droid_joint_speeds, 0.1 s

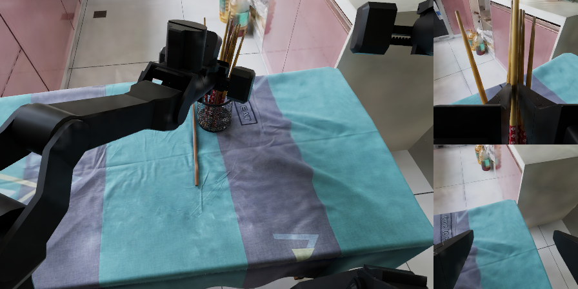R joints -20 69 75 -45 0 -1, 329 -350 287, 72 -26 -65, -33 -94 2, 86. L joints -34 115 77 14 0 0, 482 -96 152, 76 -52 -40, -56 -83 0, 5. Camera 14 8 550, 56 -13 -82, -20 -98 1

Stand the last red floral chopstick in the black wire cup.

[0.00, 0.00, 0.00, 0.00, 0.00, 0.00, 0.00, 0.00, -0.01, -0.07, 0.05, 0.00, 0.00, 1.00]
